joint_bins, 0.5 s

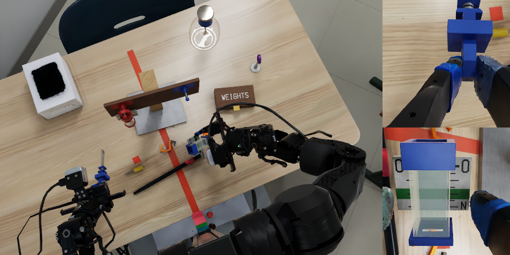R joints 17 49 -63 79 -8 15 16, 250 -82 71, 36 70 -62, 89 -5 46, 51. L joints 21 -35 -4 112 -49 1 55, 240 194 130, 50 -27 -82, -12 -96 25, 8. Camera 76 21 1105, 21 -9 -97, -39 -92 0

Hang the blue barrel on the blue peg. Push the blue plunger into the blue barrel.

144 90 116 86 94 100 175 102 136 109 124 153 86 108 163 0
